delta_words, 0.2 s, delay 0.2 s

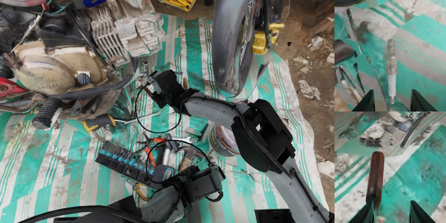R -33 651 367, -41 73 55, 73 -10 67, 36. L 128 655 11, 44 87 22, 46 0 -89, 37. Camera 715, 1 92 39, 100 -1 0

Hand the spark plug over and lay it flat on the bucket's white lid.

R right 1 up 2 away 1 cw 1 open 1 L left 1 down 35 near 2 tipnear 1 tipleft 1 close 1
